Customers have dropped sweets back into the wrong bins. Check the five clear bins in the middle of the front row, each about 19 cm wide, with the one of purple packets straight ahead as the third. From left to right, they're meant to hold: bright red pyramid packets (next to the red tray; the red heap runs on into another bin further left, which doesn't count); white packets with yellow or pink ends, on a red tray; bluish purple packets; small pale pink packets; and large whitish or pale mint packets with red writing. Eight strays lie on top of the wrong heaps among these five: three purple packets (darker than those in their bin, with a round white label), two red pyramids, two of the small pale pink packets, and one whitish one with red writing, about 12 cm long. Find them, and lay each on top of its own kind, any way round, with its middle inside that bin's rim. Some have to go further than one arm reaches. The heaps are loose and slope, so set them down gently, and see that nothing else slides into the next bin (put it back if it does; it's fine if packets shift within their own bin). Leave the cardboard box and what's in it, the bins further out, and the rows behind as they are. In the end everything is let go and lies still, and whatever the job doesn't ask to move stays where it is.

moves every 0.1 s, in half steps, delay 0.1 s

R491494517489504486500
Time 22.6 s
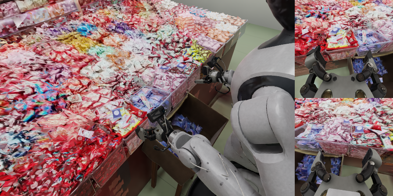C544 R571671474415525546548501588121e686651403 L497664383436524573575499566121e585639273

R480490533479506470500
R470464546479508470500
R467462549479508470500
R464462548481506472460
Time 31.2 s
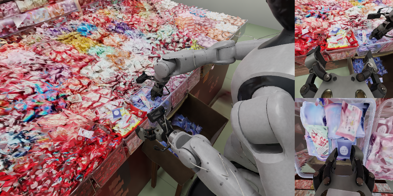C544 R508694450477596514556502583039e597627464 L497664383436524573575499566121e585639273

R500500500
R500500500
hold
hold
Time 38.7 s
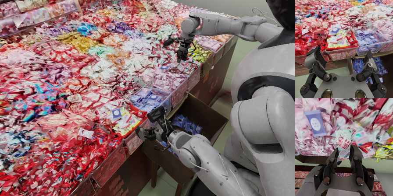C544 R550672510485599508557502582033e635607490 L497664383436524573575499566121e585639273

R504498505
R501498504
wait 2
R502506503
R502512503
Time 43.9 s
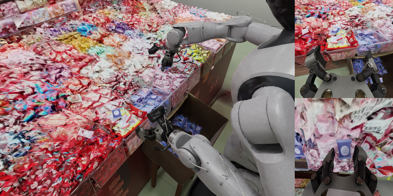C544 R526679503477596514550499586058e616606485 L497664383436524573575499566121e585639273

hold
hold
hold
hold
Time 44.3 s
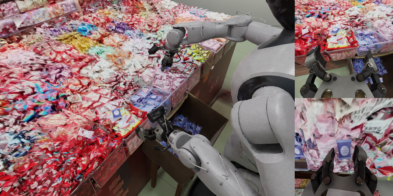C544 R526679503477596514550499587058e615605485 L497664383436524573575499566121e585639273

hold
R500498500500500500460
R500498500500500500460
R499498496500500500460
R500498497500500500460
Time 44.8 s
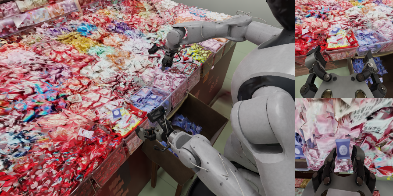C544 R526679503477596514550499586047e615605485 L497664383436524573575499566121e585639273

R499488498500498500460
R499480498500500500460
R500462500500500500462
R500450500500500500462
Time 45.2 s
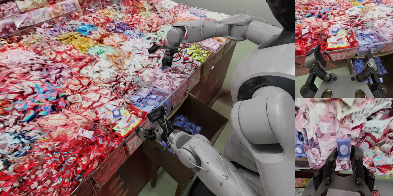C544 R526676502478597514549499587039e615604485 L497664383436524573575499566121e585639273

R500500500500500500462
R500500500
R506500498
R500490500
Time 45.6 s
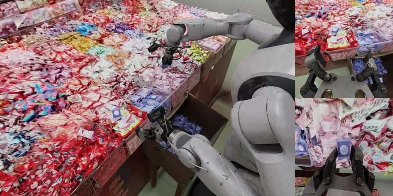C544 R525674502478597514549499587038e615603486 L497664383436524573575499566121e585639273

R501496502
hold
R502498503
R502498503
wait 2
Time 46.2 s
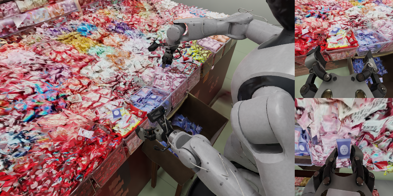C544 R526673502478597514549499587038e615602486 L497664383436524573575499566121e585639273

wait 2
R492480483
R486462466
R466466428500496503490
R455482401498494501490
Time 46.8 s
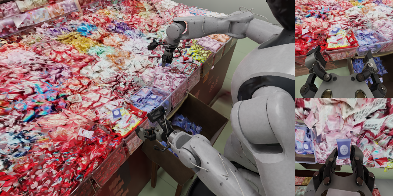C544 R523668496478596514551499586038e613601485 L497664383436524573575499566121e585639273

R449502380498492501490
R446510377498494501490
R448518373498494501490
R448520373498494501490
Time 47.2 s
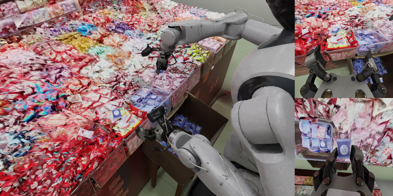C544 R515669476477596513549500587038e605601480 L497664383436524573575499566121e585639273

R448520370497492500490
R448520370497494500490
R451528380
R455538385500494500490
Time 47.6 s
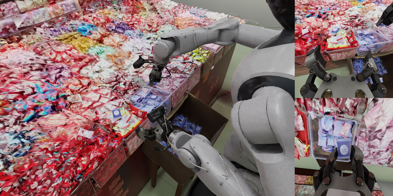C544 R503673450476596511546501589038e592605469 L497664383436524573575499566121e585639273

R465552410
R477560432
R489562463
R495556478
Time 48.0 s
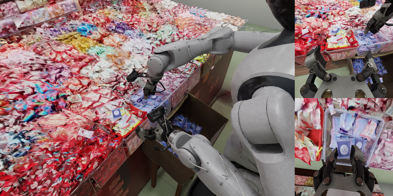C544 R498682436475596511545501589038e585610459 L497664383436524573575499566121e585639273

R501534492
R503514495
R499504498
R500504500
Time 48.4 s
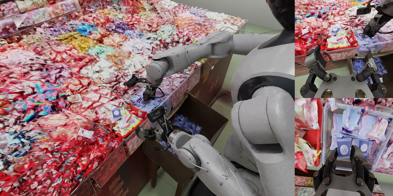C544 R498686435476596511545501589038e584613457 L497664383436524573575499566121e585639273

R500504500
hold
hold
hold
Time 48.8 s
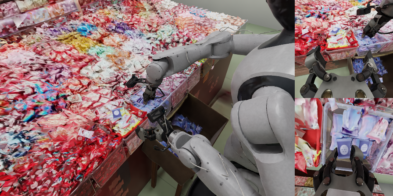C544 R498687435476596511544501590038e584613457 L497664383436524573575499566121e585639273

R500506500
R499512498
R500516497
R502516499
R502516499
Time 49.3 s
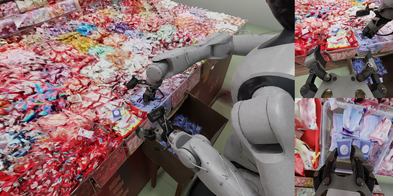C544 R498689435475596511544501590038e584614456 L497664383436524573575499566121e585639273

R500516500
R502516499
R502516499
R500516500
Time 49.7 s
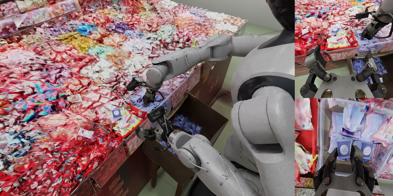C544 R498692435475596511544501590038e584616455 L497664383436524573575499566121e585639273

R500516500498500501490
R500510500
R502502499498500501514
R500494500500500500512
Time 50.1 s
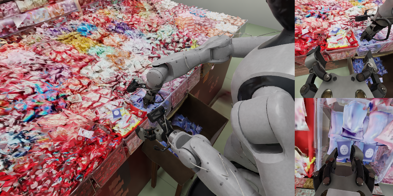C544 R498694435475596511544502590039e584617455 L497664383436524573575499566121e585639273

R500494500499502498510
R500496500
hold
hold
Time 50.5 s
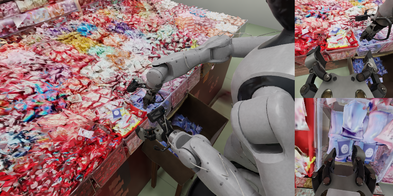C544 R498694435475596511544502590049e584617455 L497664383436524573575499566121e585639273

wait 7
R500482500
R500466500
R498442507501506502500
R498430514503514500500
